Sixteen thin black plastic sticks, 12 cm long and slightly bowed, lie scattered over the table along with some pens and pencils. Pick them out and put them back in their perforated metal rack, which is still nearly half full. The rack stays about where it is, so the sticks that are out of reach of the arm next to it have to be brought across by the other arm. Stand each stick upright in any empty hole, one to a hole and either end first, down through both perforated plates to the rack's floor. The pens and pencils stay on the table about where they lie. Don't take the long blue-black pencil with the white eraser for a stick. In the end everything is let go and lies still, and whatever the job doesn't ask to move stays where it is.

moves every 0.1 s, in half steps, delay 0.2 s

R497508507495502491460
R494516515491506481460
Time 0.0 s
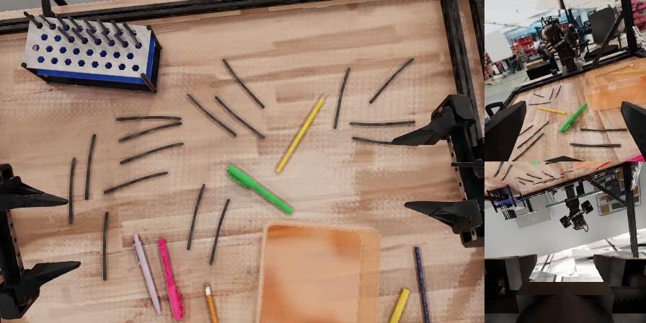C583 R550622262400499495505474404080 L448625242599503511510533406080

R488532532478516460463
R486548542469522441483
R487556555457530432493
R489560556452534429500
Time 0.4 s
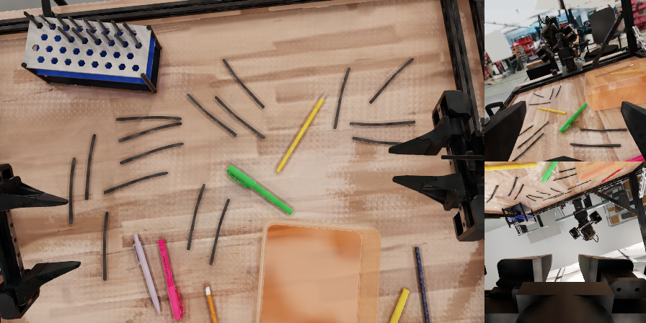C583 R548627266402518500493464407034 L448625242599503511510533406080

R492562560448540432500
R495564559446542433500
R498564560445544435500
R499560558446546438500
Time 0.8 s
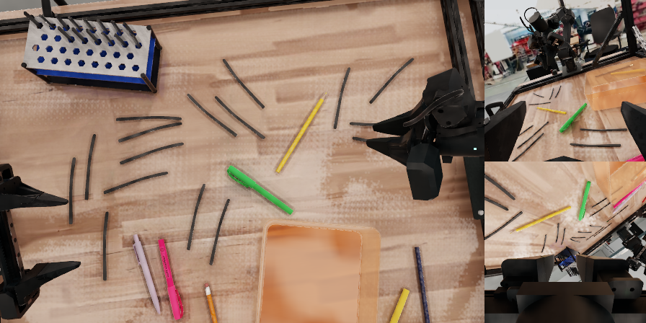C583 R546640278424564509449450430030 L448625242599503511510533406080

R501562559445550440500
R499562558445554442500
R500562556447554447500
R500562556448554449500
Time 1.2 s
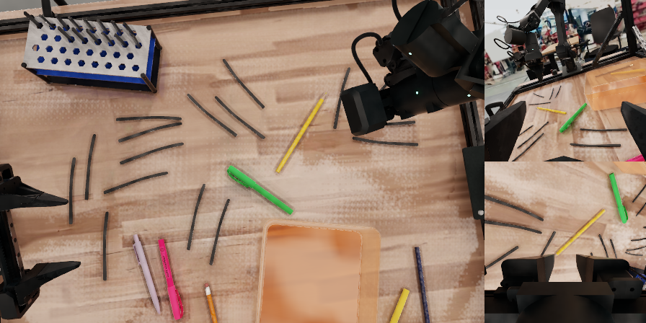C583 R546652290460592498412461472030 L448625242599503511510533406080

R501554548456548460500
R501544539464540467500
R502530527474526478500
R502520516484516487500
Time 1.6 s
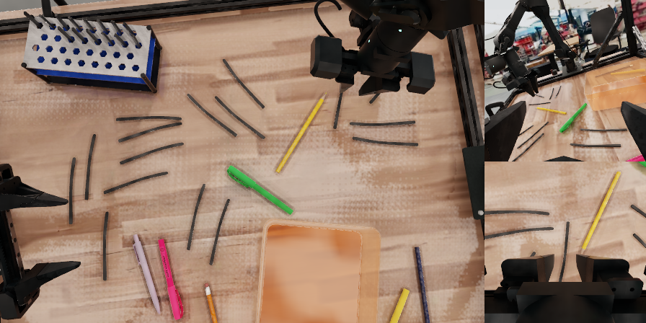C583 R547663300486596476402489515030 L448625242599503511510533406080

R501510507492508492500
R498502504
hold
hold
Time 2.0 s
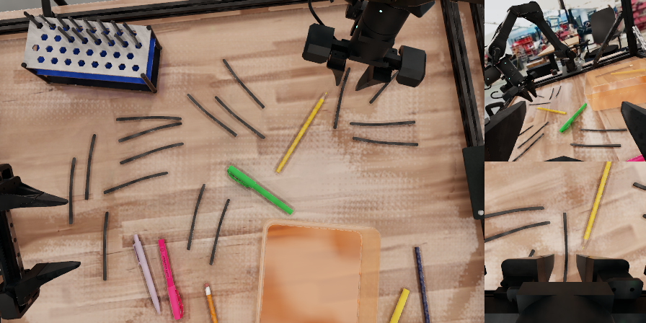C583 R547667303491594468403500525030 L448625242599503511510533406080

hold
L503512508497496507460
L508524517495494513460
L511552540487486529460
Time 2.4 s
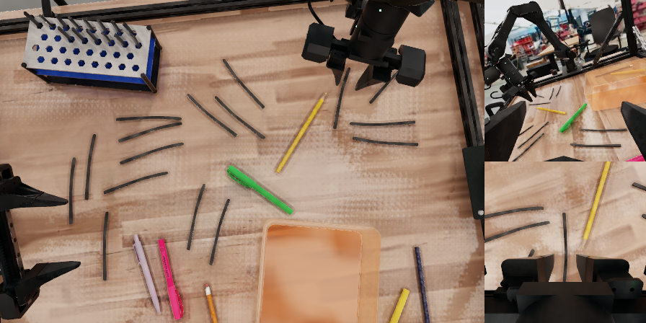C583 R546667303491594468403500525030 L448625242599503511510533406074

L515576556482478542473
L511594566473474547486
L505598570470472546495
L497600573465470542500
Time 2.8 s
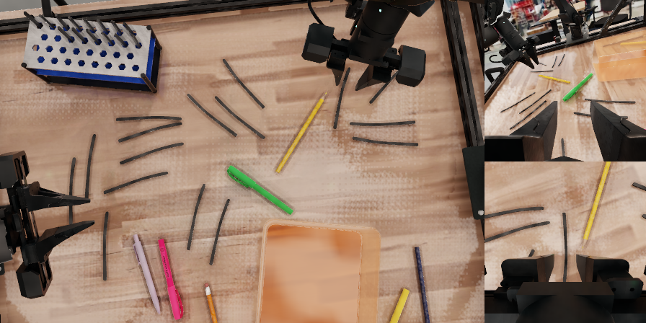C583 R546667303491594467403500525030 L450637251594526521514527405025

L495598567462470538500
L493582558466474529500
L493568547472478521500
L496546531482486512500
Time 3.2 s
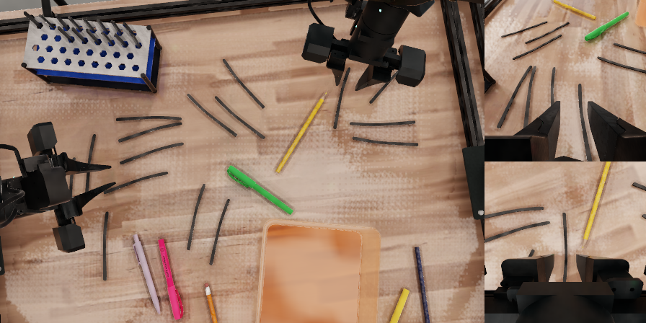C583 R546667303491594467403500525030 L449657265576559528529509405022

L496530520488492508500
L499514508494496504500
hold
hold
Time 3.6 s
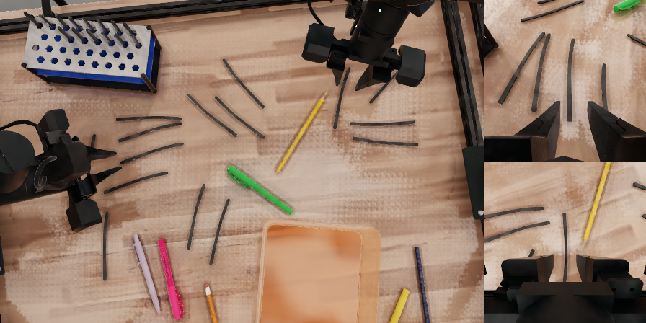C583 R546667303491594467403500525030 L448665270568568527537500407022

hold
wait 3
R498512495 L503512503
R496524490499498502500 L508526506
R496528490 L509532504
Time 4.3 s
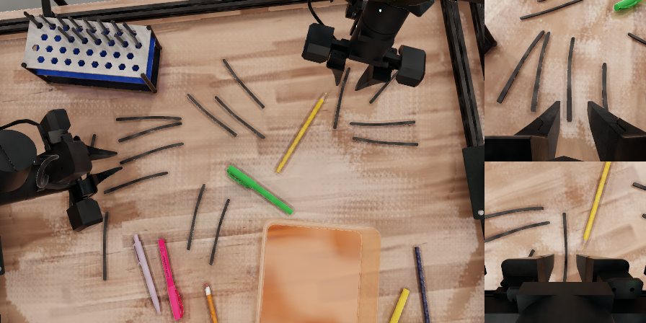C583 R547667303491594467403500526030 L448666270568569527537500407022

R496528494 L505534504
R497522497 L503528503
R497516497 L501520503
R498510499500500500470 L499512502500498500478
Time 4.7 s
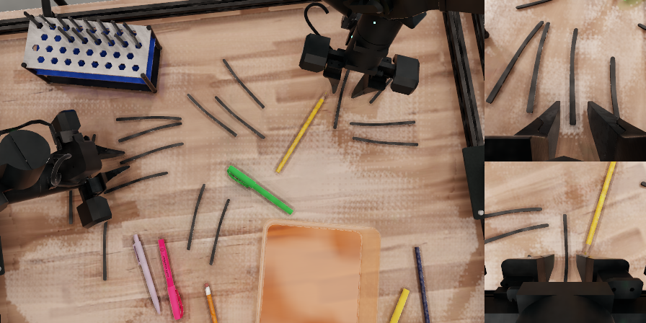C583 R546672301491594467403499525030 L450672271568569527537500407022

R501508498500500500470 L500506500500498500478
R503502499500500500483 L497506497499500502489
R500500500500500500500 L500500500500500500500
R500500500500500500500 L500500500
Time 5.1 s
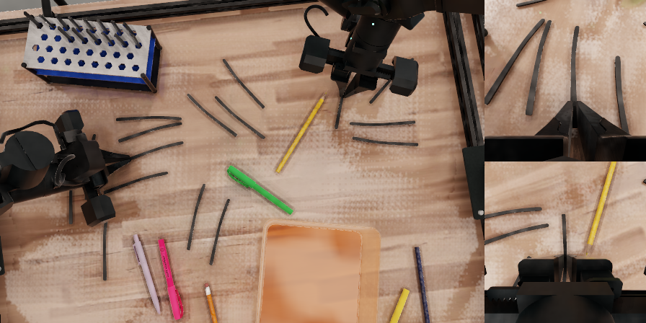C583 R546673301491594466403500526003 L451673272568568528538500407003

hold
hold
hold
hold
